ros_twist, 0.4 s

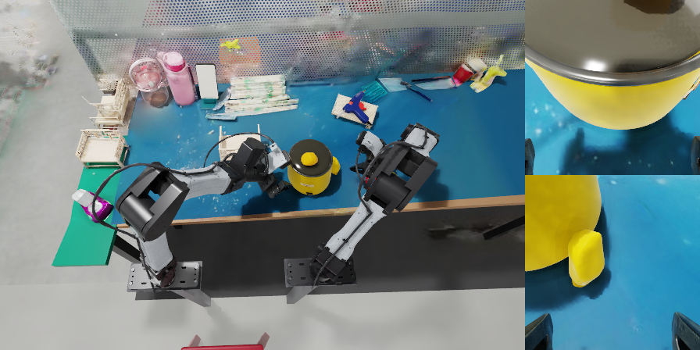R 344 -385 82, 35 57 -74, 88 -48 5, 76. L 295 -126 88, 29 -74 -61, -92 -38 2, 98. Camera -161 -34 940, 47 -3 -88, -3 -100 2

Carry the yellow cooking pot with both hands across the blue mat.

right_twist: {linear: {x: 0.005, y: -0.004, z: -0.012}, angular: {x: 0.01, y: -0.01, z: 0.05}}
right_gripper: {position: 0.077}
left_twist: {linear: {x: 0.002, y: -0.005, z: -0.005}, angular: {x: 0.01, y: 0.01, z: -0.01}}
left_gripper: {position: 0.098}
